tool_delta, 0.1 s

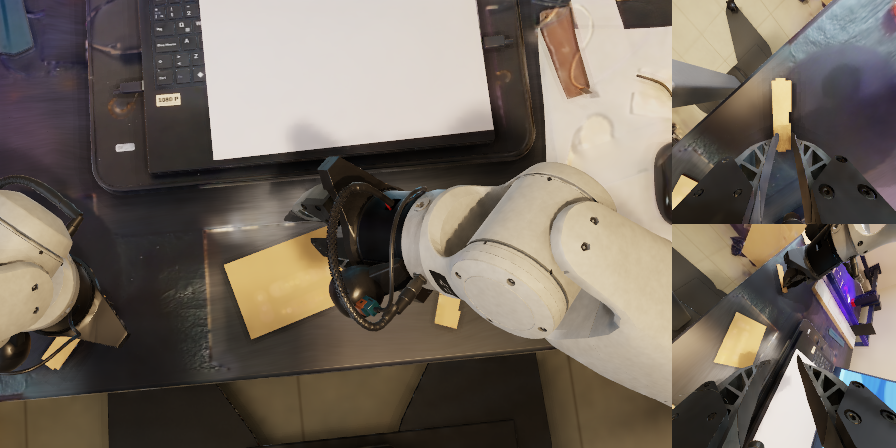R -25 788 155, -61 76 20, -53 -59 61, 39. L -255 923 98, 0 100 -1, -83 0 55, 20. Camera 951, 0 98 20, 100 0 0

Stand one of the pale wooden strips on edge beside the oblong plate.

R543523528501513462491 L480498458520488481480
